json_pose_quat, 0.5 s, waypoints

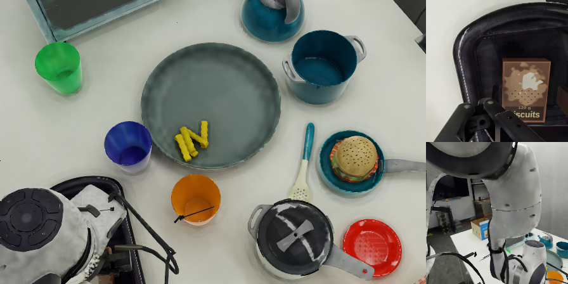R 398 -66 31, 0 0 -100, -92 39 0, 68. Camera 485 -282 918, 20 32 -93, 85 -53 0
{"arm": {"position": [0.398, -0.066, 0.031], "rotation": [0.000, 0.551, -0.834, -0.002], "gripper": 0.068}}

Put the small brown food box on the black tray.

{"arm": {"position": [0.397, -0.065, 0.090], "rotation": [-0.002, 0.551, -0.835, -0.003]}}
